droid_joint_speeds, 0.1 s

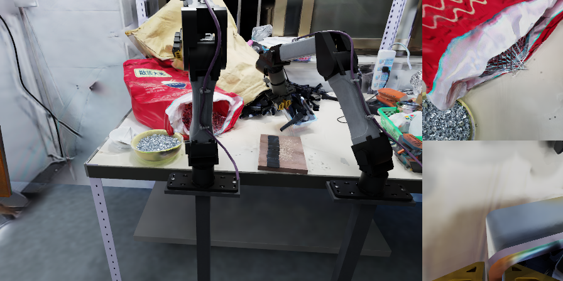R joints 30 132 113 -62 26 10, 453 -50 86, 34 -30 -89, 23 -89 39, 6. L joints 12 77 96 -83 5 11, 275 273 313, 46 1 -89, 0 -100 -1, 93. Camera -678 155 521, 88 7 -47, 8 -100 0

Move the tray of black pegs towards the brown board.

[0.02, 0.16, 0.11, 0.02, 0.00, 0.01, 0.99, 0.00, 0.00, 0.00, 0.00, 0.00, 0.00, 0.00]
